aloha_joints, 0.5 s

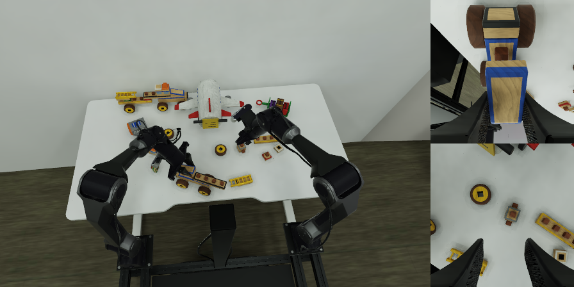R joints 26 95 -75 1 55 -11, 346 -129 191, 30 17 -94, 59 -81 4, 43. L joints -21 100 -64 -32 62 -72, 256 96 119, -19 -46 -87, 92 -38 1, 31. Camera -145 19 1007, 50 -3 -87, -7 -100 -1
[-0.375, 1.744, -1.118, -0.565, 1.086, -1.258, 0.31, 0.453, 1.654, -1.308, 0.019, 0.968, -0.188, 0.43]

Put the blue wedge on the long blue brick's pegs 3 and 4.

[-0.373, 1.751, -1.097, -0.558, 1.072, -1.235, 0.00, 0.452, 1.654, -1.307, 0.019, 0.966, -0.186, 0.44]
